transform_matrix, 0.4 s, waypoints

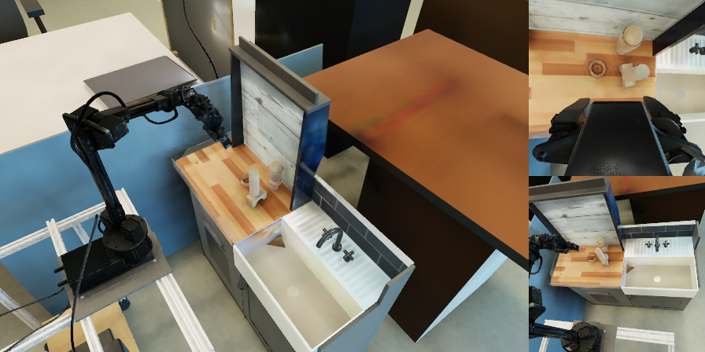R 313 109 309, 40 -20 -89, 4 -97 24, 56. Camera 11 -582 963, 37 58 -73, 85 -53 0
matrix: 0.915 0.035 0.402 0.313 0.126 -0.971 -0.202 0.109 0.383 0.236 -0.893 0.309; gripper: 0.056

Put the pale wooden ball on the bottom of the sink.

matrix: 0.922 0.031 0.385 0.349 0.101 -0.981 -0.164 0.089 0.373 0.190 -0.908 0.298
